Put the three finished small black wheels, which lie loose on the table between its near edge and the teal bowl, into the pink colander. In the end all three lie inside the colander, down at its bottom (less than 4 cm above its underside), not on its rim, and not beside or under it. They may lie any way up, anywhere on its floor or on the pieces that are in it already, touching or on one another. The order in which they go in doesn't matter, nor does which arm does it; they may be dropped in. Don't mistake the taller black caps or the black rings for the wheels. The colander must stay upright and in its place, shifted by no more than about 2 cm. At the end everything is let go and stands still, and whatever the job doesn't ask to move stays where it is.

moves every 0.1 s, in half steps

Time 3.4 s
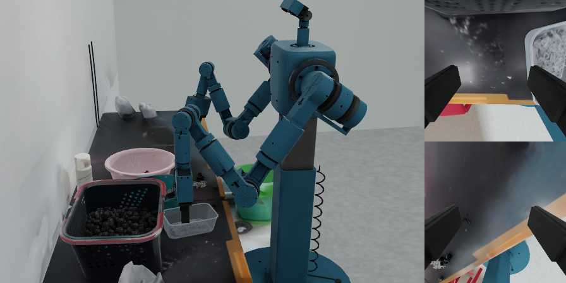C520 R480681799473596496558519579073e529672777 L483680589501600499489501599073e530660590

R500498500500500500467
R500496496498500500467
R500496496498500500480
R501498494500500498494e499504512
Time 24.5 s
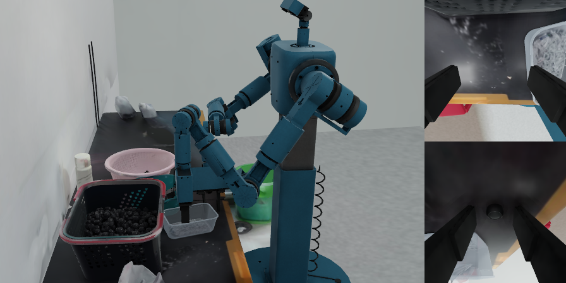C520 R504709650507590458599499515040e511641756 L483679589501600499489501599073e530660590

R500500500500500500460
R500500500500500502460
R500500500500500502474
R500500500500500500485
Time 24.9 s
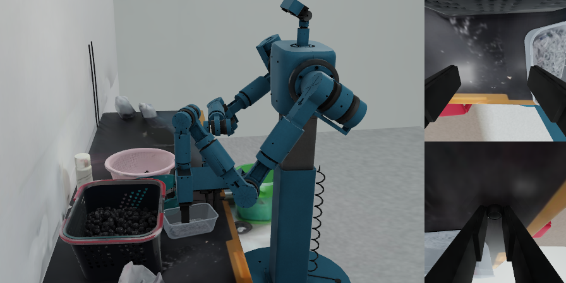C520 R504709650507590458599500516016e511641757 L483679589501600499489501599073e530660590

R500500500500500500485
R500500500500500500485
R499488506
R499478510
R499474510
R495476512
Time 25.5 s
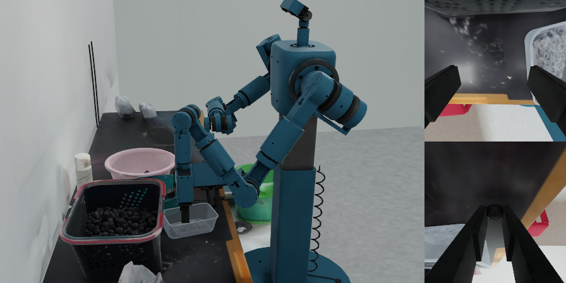C520 R505706651507590458599499516016e510640758 L483679589501600499489501599073e530660590

R497476512
R497476512
R497474512
R497474512
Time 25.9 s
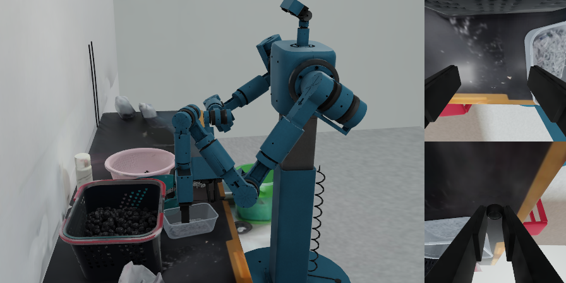C520 R505699654507590458599500516016e507639761 L483679589501600499489501599073e530660590

R497486506e502506502
Re508510499
hold
hold
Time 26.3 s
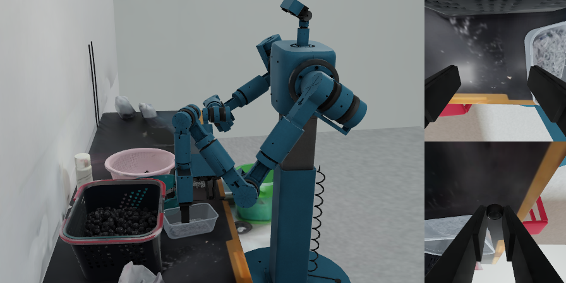C520 R503698655507590458599500515016e506639762 L483679589501600499489501599073e530660590

hold
R483486514e493496507
R437448550504500504490e475486528
R391400592507502509490e459472548
R366368624507502513490e450464563
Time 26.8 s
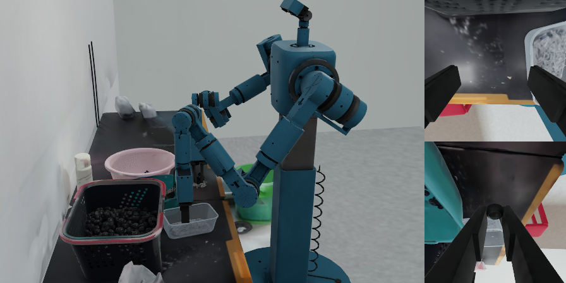C520 R488683670504592462599503516016e501636768 L483679589501600499489501599073e530660590

R368360636505502513490e451462570
R398376623503502510490e462466561
R438420582501500506490e476478540
R477470530e492492517
